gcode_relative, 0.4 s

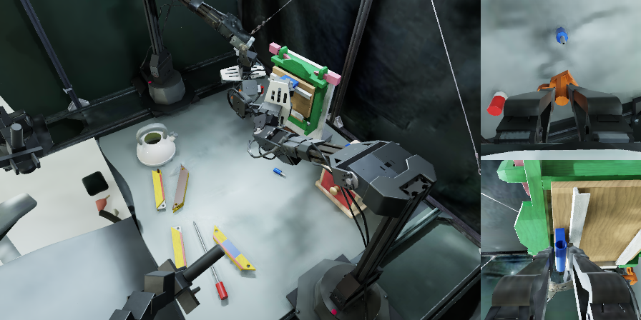R 182 -10 276, 79 62 -6, -5 -2 -100, 12. L 200 259 77, -1 20 -98, -94 32 7, 12. Camera -311 -529 794, 35 55 -76, 84 -55 -1

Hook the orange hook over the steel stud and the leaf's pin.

T1 G91 G1 X0.6 Y-0.1 Z-0.2 A0.0 B0.0 C0.0 S0.0
T2 G91 G1 X-19.6 Y10.4 Z3.6 A-3.9 B8.8 C10.9 S0.0
